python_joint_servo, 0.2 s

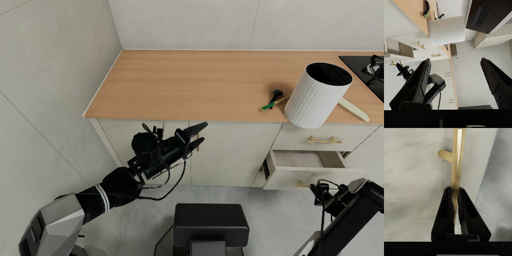R joints -49 140 -33 -60 33 56, 338 -567 -147, 79 -4 -61, -61 2 -79, 10. L joints -46 93 -72 -21 -6 -83, 291 -5 330, 61 -79 0, -11 -8 99, 74. Camera -64 20 753, 66 1 -75, 0 -100 -1
right.servo_j([-0.853, 2.440, -0.567, -1.049, 0.580, 0.986])
right.gripper.move(0.010)
left.servo_j([-0.799, 1.624, -1.262, -0.361, -0.110, -1.445])
left.gripper.move(0.074)

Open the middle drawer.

right.servo_j([-0.964, 2.413, -0.445, -1.065, 0.655, 0.880])
right.gripper.move(0.000)
left.gripper.move(0.075)
